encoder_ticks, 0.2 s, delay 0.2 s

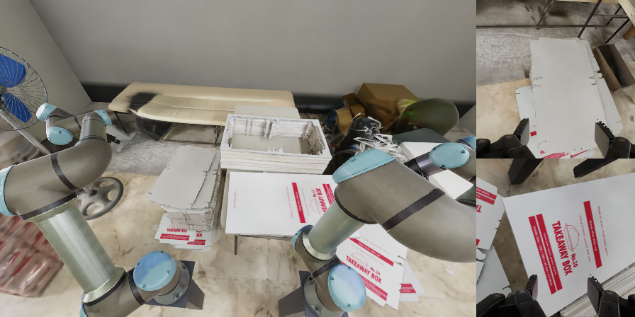R joints 29 -90 99 -82 -71 -48, 389 -555 265, 14 43 -89, 23 87 45, 60. L joints 128 -53 64 -108 -120 -129, 602 787 220, 39 -34 -86, -29 -93 23, 75. Camera -124 37 912, 69 4 -72, 7 -100 2
2380,1029,3178,1120,1238,1499,60,3509,1450,2774,816,677,586,75

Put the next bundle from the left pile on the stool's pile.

2380,1029,3178,1120,1238,1499,60,3518,1488,2785,766,650,532,75
